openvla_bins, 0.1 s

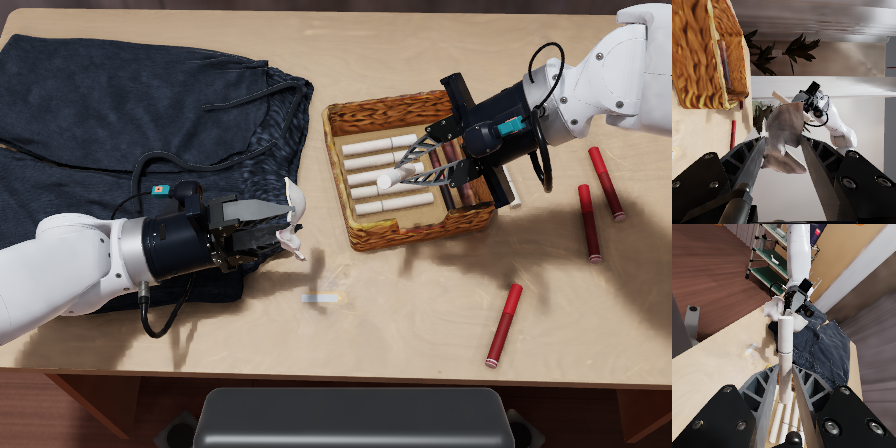R 76 -56 783, -81 33 49, -40 -92 -4, 14. L -50 1 798, 98 -19 -5, -13 -47 -87, 38. Camera 851, -1 -48 -88

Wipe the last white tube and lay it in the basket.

123 129 124 116 122 137 0 132 128 128 128 128 128 0
